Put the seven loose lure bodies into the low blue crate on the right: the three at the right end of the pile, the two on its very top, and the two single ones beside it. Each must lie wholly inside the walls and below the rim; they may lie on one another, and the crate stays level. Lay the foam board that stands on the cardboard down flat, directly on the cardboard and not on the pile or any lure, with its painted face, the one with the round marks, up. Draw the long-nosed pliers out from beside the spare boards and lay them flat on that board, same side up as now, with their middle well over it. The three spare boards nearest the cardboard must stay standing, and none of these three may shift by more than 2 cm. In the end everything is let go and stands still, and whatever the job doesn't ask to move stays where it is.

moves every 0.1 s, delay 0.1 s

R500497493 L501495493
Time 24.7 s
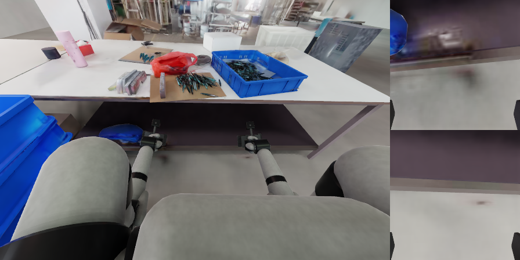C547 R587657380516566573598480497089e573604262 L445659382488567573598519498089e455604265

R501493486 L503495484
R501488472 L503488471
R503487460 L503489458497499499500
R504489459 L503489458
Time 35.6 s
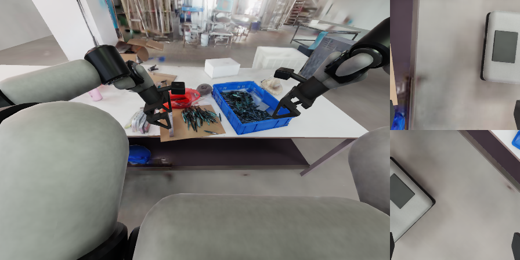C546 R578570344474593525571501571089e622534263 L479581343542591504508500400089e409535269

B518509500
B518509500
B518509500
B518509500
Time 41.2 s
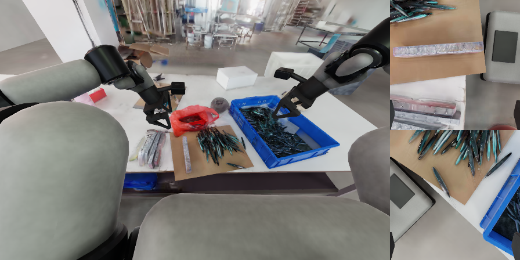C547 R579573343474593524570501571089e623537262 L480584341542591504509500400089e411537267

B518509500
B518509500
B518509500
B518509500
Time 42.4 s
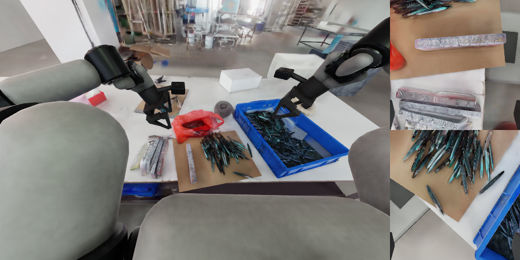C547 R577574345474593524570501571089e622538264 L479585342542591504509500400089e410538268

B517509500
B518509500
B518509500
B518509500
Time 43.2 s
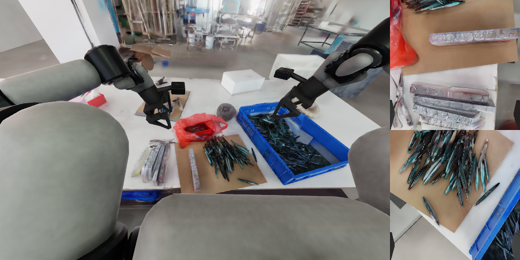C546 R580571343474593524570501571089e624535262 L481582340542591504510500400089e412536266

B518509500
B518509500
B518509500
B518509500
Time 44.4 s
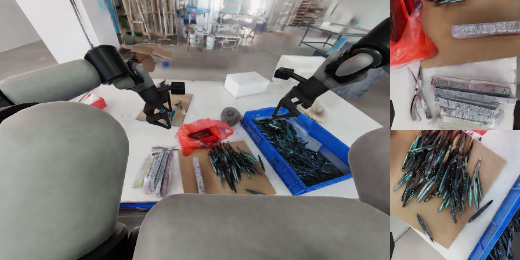C546 R577569344474593524570501571089e622533263 L479580341542591504509500400089e410534267

hold
hold
hold
R502508495499498500460
R503517490499496500460
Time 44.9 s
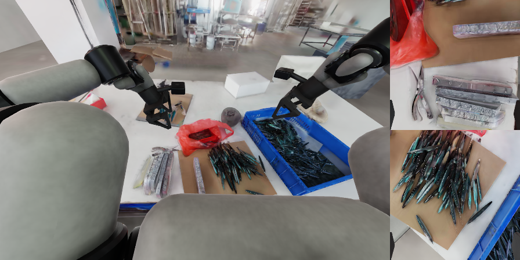C547 R575574346474593526571500571083e619539263 L476585343542591504509500400089e406539270

R504539477496493501472
R504559467493490502493e504542468
R506571461492489501500
R507576458492489501500e496552455
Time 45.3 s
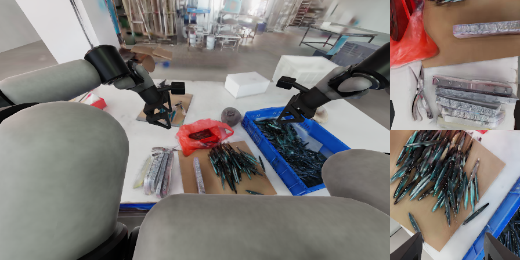C547 R578583341473593526564498577047e620548255 L476585343542591504509500400089e406539270

R506575457492489502500
R507570459492490502500
R507564461493490502500
R507557465495490501500
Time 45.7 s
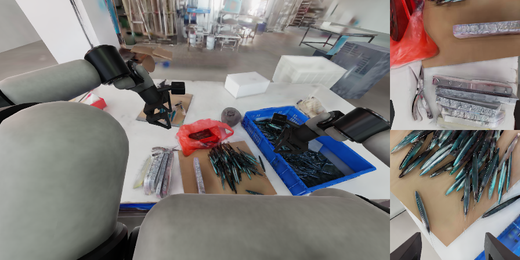C547 R581609327469594515552504585047e617565238 L476585343542591504509500400089e406539270

R508556466496490501500
R509556466496491501500
R507558469496492501500
R504558472496491502500
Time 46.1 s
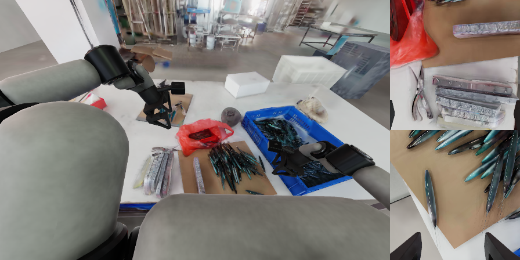C547 R584631316467594507538506592047e613572226 L476585343542591504509500400089e406539270

R501547484497492501500
R500539493498494500500
R499525500499495499500e500505508
R499516500499496499500e497509505
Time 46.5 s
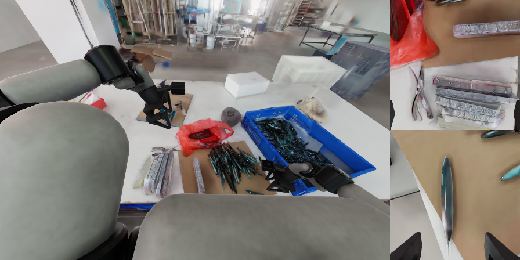C547 R583651308465594499529512595047e611576223 L476585343542591504509500400089e406539270

R500503504
R502499503
R502499500
hold
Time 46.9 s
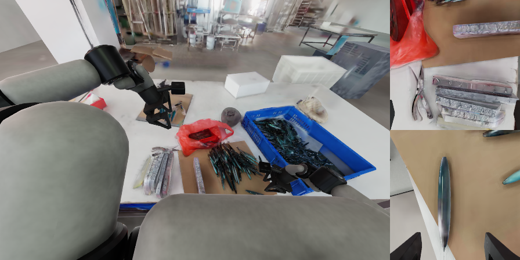C547 R583653309465594499527511596047e610578224 L476585343542591504509500400089e406539270

hold
hold
R500503498500500500482
R498506498501500500482
R494514496503500499489
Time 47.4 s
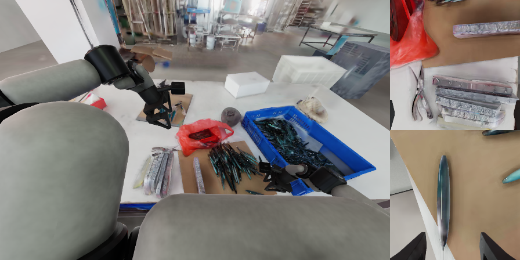C547 R583654309465594499526511596034e610579224 L476585343542591504509500400089e406539270

R493518496505500498500e491510490
R490521493505500499500e489512488
R488519495506500500500
R492516499506500499500
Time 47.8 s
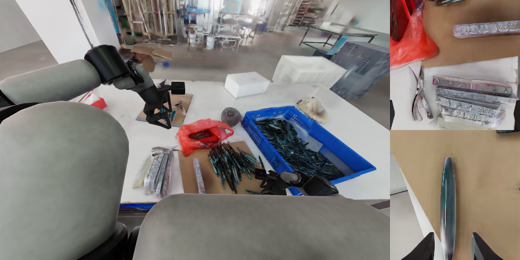C547 R581662307467594504527505596028e607582221 L476585343542591504509500400089e406539270

R495517498504500499500
R497515498
R501512501e496506501
R502505504e495506500
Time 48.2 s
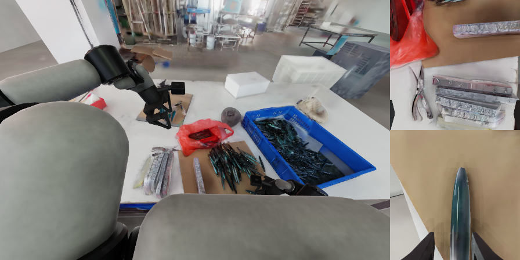C547 R578670304468594506526502596028e607583221 L476585343542591504509500400089e406539270

R501501505
hold
hold
hold
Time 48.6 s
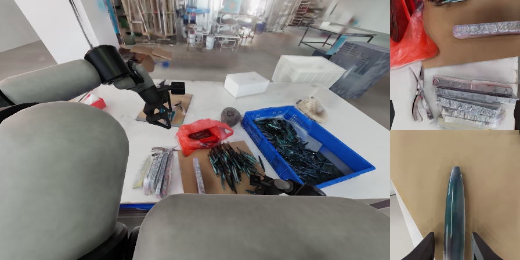C547 R578670306468594507526501597028e606584221 L476585343542591504509500400089e406539270

hold
R501501500500501500480
R501501500500501500480
R500501499500501500489
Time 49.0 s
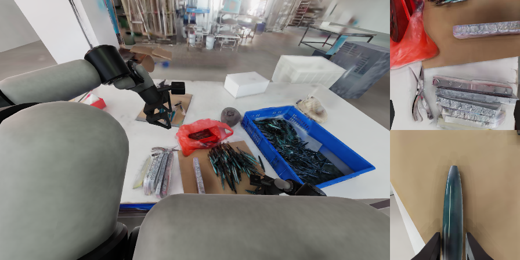C547 R578670306468595508526501597015e606584221 L476585343542591504509500400089e406539270

hold
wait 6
R500491502
R500482505
R499468520501505499500
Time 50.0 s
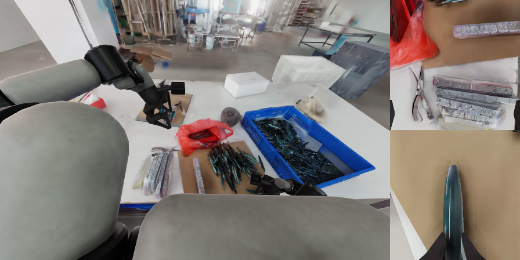C547 R580669307469595509527500596011e606584222 L476585343542591504509500400089e406539270

R494461532502509499500
R499458544504513499500
R505456551506516497500
R516458547505517497500
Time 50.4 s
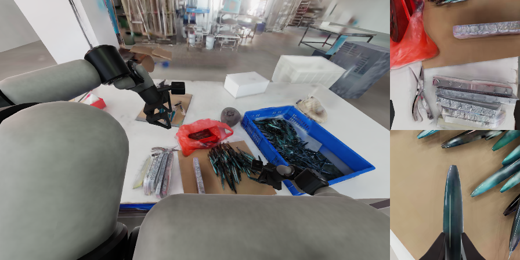C547 R581657319475596515541497591011e607585227 L476585343542591504509500400089e406539270

R524456545506517497505
R535460542506518496500
R539466536505518497500
R545476531504518497500
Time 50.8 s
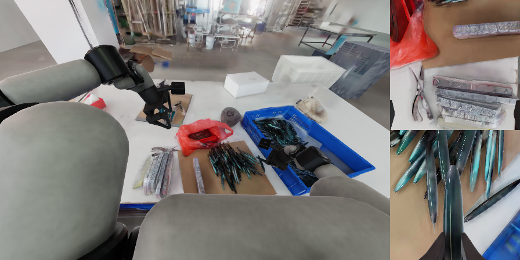C547 R593642335486595527562487578011e608585237 L476585343542591504509500400089e406539270

R549483528505518497500
R555490525505518496500
R558494522505518496500
R561495521505519495500
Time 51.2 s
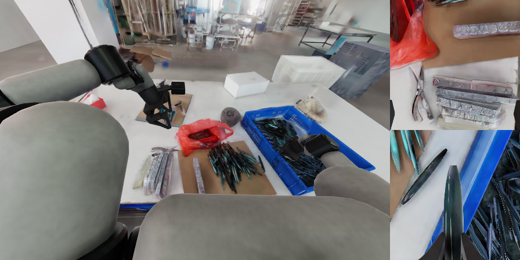C547 R613638345498594533578480559011e608585244 L476585343542591504509500400089e406539270

R561494522506519495500
R555497522506518496500
R551500521506518496500
R539512518505512497500
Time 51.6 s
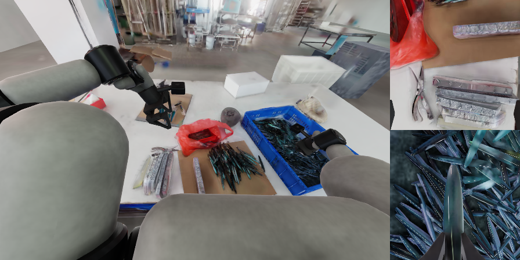C547 R638639352514592537589472535011e606586253 L476585343542591504509500400089e406539270

R531522516503506498500
R521535512
R515542510
R509538509
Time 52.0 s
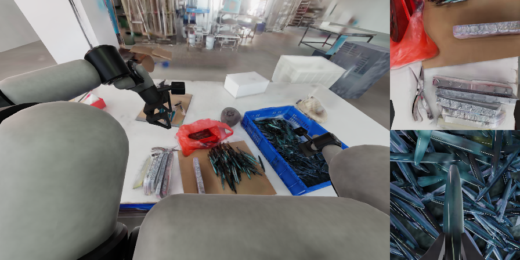C547 R650651356520590538591469527011e602588262 L476585343542591504509500400089e406539270

R506533508
R504518508
R502509507
R501500507
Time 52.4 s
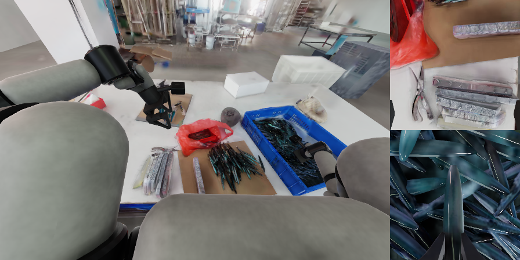C547 R652665357519591537591469527011e598589270 L476585343542591504509500400089e406539270

R501496505
R500497503
R500497502
R500497502
R501496502
R501498501
R501498501
R500497502
R500498501
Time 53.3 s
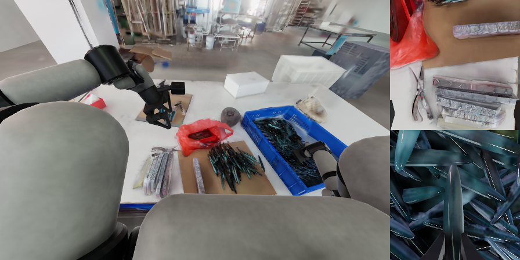C547 R653665358520590538591469527011e597588271 L476585343542591504509500400089e406539270

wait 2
R500498501500500500518
R500498501500500500518
R500498501500500500513
hold
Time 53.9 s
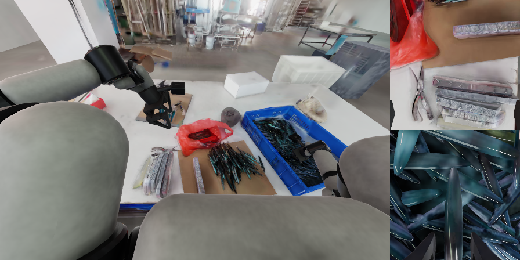C547 R653664359520590539591468527027e597588271 L476585343542591504509500400089e406539270

hold
hold
hold
R497489498500499502500
R495479497500498503500
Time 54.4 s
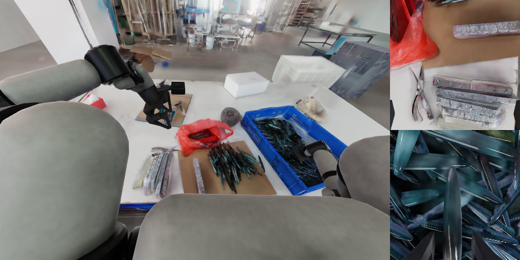C547 R652664359520590539591468527028e598588270 L476585343542591504509500400089e406539270

R491456497501496505500
R490445491500495506500
R479449488500493506500
R470460486500493506500
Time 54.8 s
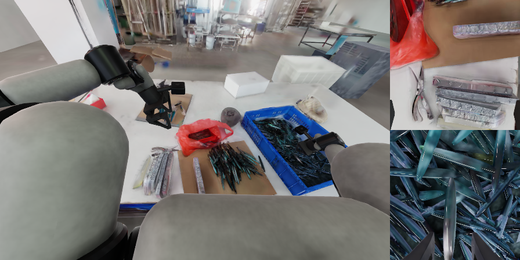C547 R648646359513590542591473531028e603587262 L476585343542591504509500400089e406539270

R453481482499493508500
R442495479498493509500
R435503479498493509500
R434504480498493508500
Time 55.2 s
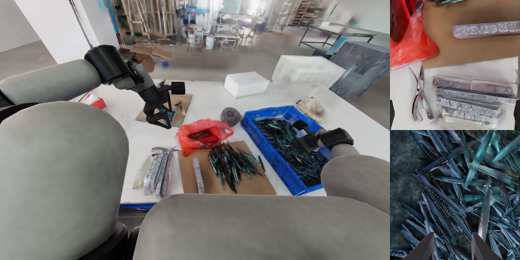C547 R631636354502590543590480539028e605588251 L476585343542591504509500400089e406539270

R433506485499493508500
R432509490500493509500
R432514495500493509500
R433515500500493508500
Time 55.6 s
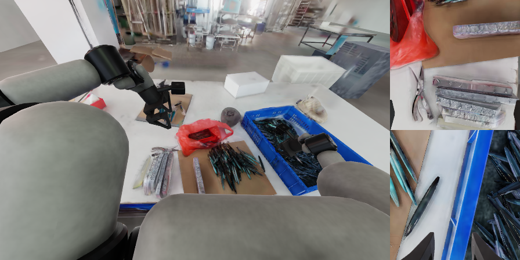C547 R605639350489590543587488548028e601593246 L476585343542591504509500400089e406539270

R439519504500494508500
R444522506501494507500
R466524510502495505500e490506507
R484530509501496505500e493503506
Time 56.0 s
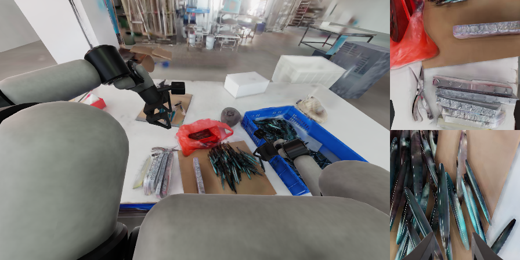C547 R581649350475588540583498556028e596598247 L476585343542591504509500400089e406539270

R497525505500498504500
R496516504500499503500
R495505503
R498500502
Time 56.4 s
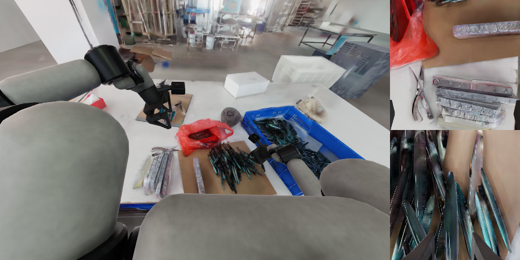C547 R578658352471587539581501558028e594600248 L476585343542591504509500400089e406539270

R500498501
R500498501
R500498501
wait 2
R498502502
R497505504500499500500
R494512507
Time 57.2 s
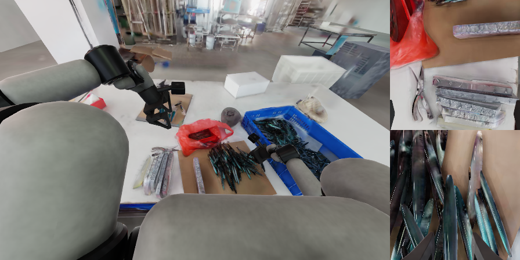C547 R578659353470587540581501558028e593600249 L476585343542591504509500400089e406539270

R492516509500498499500
R495516507
R497512504
R501507502
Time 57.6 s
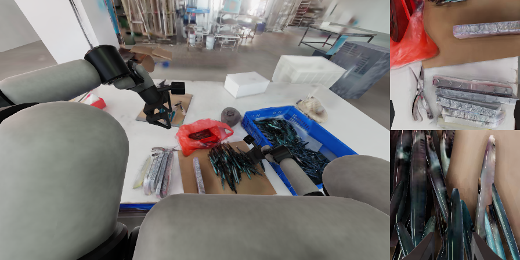C547 R575665355469587539580502560028e591601252 L476585343542591504509500400089e406539270

R500505500
hold
hold
hold
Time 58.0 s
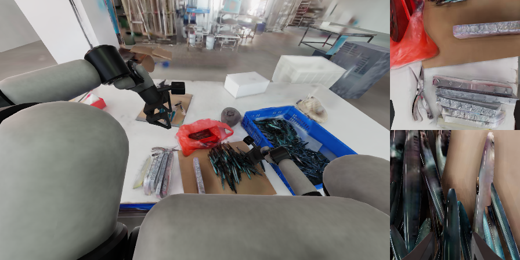C547 R576667355469587539580502560028e591601253 L476585343542591504509500400089e406539270

hold
R500500500500500500480
R500500500500500500480
R500500499500500500489
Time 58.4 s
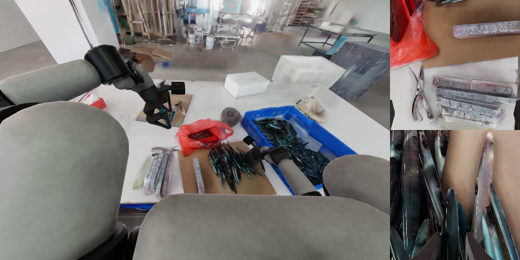C547 R576667356470587539580501560015e590601253 L476585343542591504509500400089e406539270

hold
hold
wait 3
R500490500500501500500
R500481500501502499500
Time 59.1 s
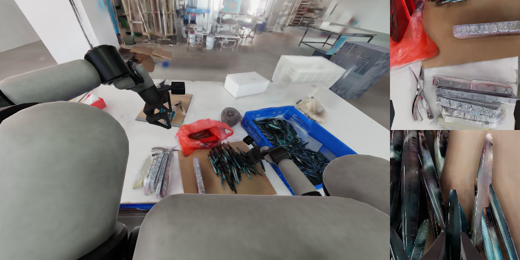C547 R576667356470587540580501560011e591601253 L476585343542591504509500400089e406539270

R508461498502505498500
R519448494502507496500
R528446489502507496500
R528449487501506497500
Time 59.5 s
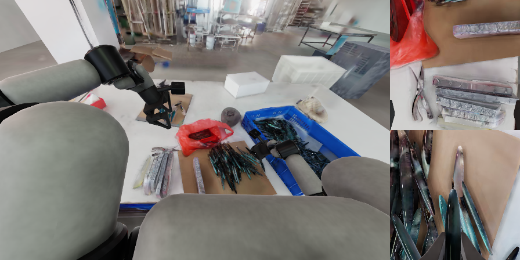C547 R581650356477586545585494553011e594599250 L476585343542591504509500400089e406539270

R537465489500507497500
R542474495501506498500
R552489500500507498500
R558499503500507498500
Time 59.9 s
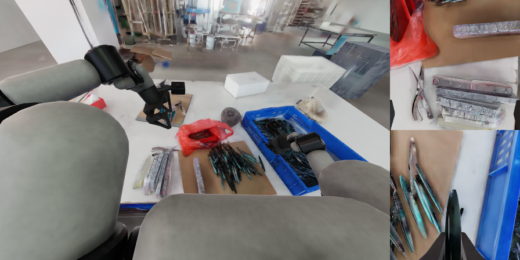C547 R599636354488586550589488543011e598596247 L476585343542591504509500400089e406539270

R562502506500507498500
R563498509502507497500
R560498511502507497500
R557499511502507497500e508488515
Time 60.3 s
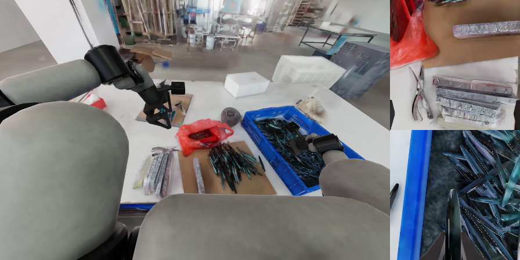C547 R624638355496586551593484534011e601593249 L476585343542591504509500400089e406539270

R548511509502505497500
R539520509502504498500
R524536508
R517546507
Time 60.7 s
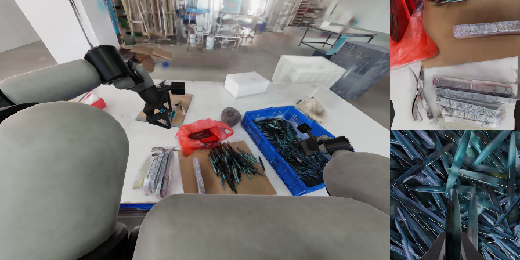C547 R642645358503585552594480528011e602591255 L476585343542591504509500400089e406539270

R511542507
R508534507
R505519508
R504509507
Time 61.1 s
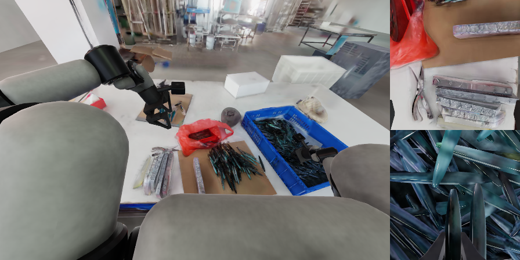C547 R647663359503586552594481527011e599591263 L476585343542591504509500400089e406539270

R502501505
R501498504
R500498502
R500498501
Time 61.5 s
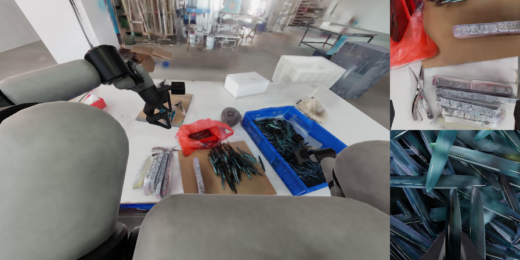C547 R648664360503585552594480527011e598590266 L476585343542591504509500400089e406539270

R500498501
hold
hold
R500498501
hold
R500498501
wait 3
R499499500500500500513
R500499500500500500513
R500500499500500500509
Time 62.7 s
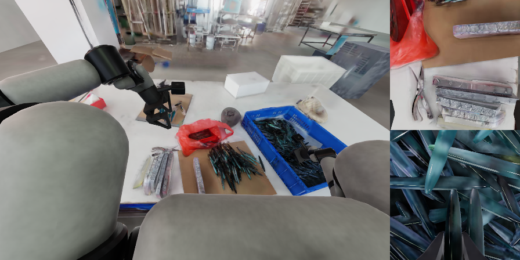C547 R648664360503585553594480527017e598590267 L476585343542591504509500400089e406539270

hold
hold
hold
R498489499499498500500
R495479498499496501500
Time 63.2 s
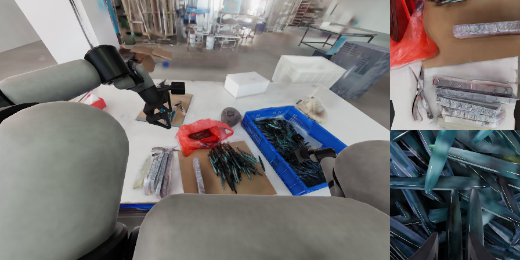C547 R647664361503585553594480527022e598590266 L476585343542591504509500400089e406539270

R491458496498491501500
R490447490496490502500
R481450488495488502500
R473459488495488502500
